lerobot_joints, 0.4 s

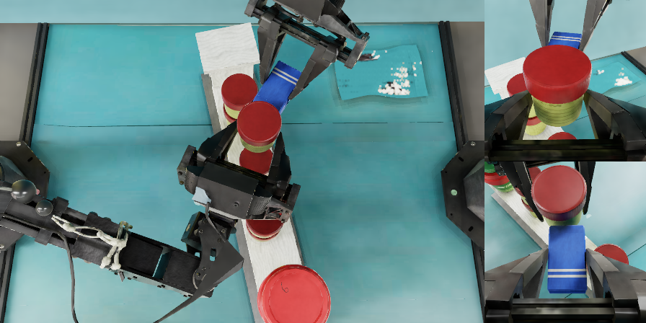R joints -33 9 -7 44 90 -94, 101 -48 286, -59 36 -72, 52 86 0, 39. L joints -21 21 2 -99 -86 67, 34 -16 260, 92 -34 -19, -35 -94 -1, 51. Camera -166 1 797, 29 1 -96, 0 -100 -1
{"right_j1.pos": -32.8, "right_j2.pos": 9.5, "right_j3.pos": -7.3, "right_j4.pos": 44.3, "right_j5.pos": 90.3, "right_j6.pos": -93.8, "right_grip.pos": 60, "left_j1.pos": -20.7, "left_j2.pos": 21.2, "left_j3.pos": 2.3, "left_j4.pos": -99.4, "left_j5.pos": -85.7, "left_j6.pos": 67.2, "left_grip.pos": 79}

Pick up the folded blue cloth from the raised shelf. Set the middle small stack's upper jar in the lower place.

{"right_j1.pos": -29.8, "right_j2.pos": 16.7, "right_j3.pos": -17.8, "right_j4.pos": 45.2, "right_j5.pos": 90.8, "right_j6.pos": -89.4, "right_grip.pos": 37, "left_j1.pos": -20.0, "left_j2.pos": 21.4, "left_j3.pos": 2.3, "left_j4.pos": -99.3, "left_j5.pos": -85.7, "left_j6.pos": 67.3, "left_grip.pos": 54}
